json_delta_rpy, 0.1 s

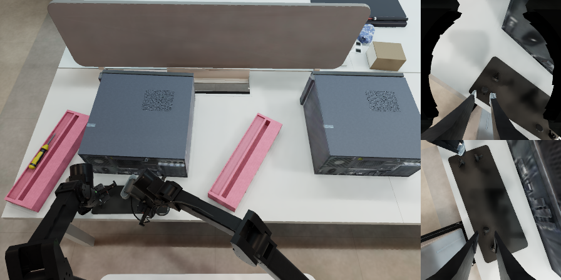R 305 209 46, 17 47 -86, 93 -36 -1, 28. L 307 382 43, 21 14 -97, 57 -82 0, 27. Camera -4 -2 999, 50 -1 -86, 0 -100 1

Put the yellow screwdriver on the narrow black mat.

{"right": {"position": {"x": -1.0, "y": -10.3, "z": 18.8}, "rotation": {"roll": 0.5, "pitch": -0.3, "yaw": -0.1}}, "left": {"position": {"x": 3.5, "y": 7.9, "z": 13.8}, "rotation": {"roll": 0.3, "pitch": -0.5, "yaw": -1.3}, "grip": 0.32}}
